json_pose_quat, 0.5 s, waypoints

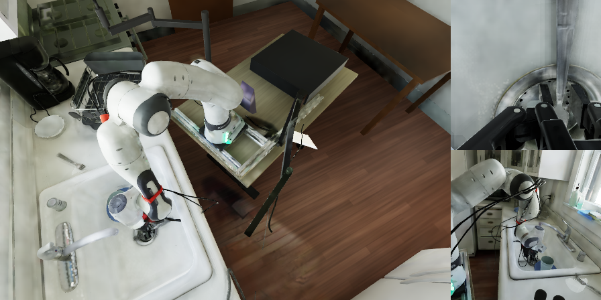R 550 94 -184, 3 11 -99, 29 95 12, 24. Camera 408 464 904, -34 -34 -87, -71 71 0
{"arm": {"position": [0.550, 0.094, -0.184], "rotation": [0.007, 0.148, 0.987, 0.059], "gripper": 0.024}}

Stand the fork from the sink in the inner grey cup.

{"arm": {"position": [0.551, 0.096, -0.189], "rotation": [0.009, 0.151, 0.987, 0.060], "gripper": 0.023}}
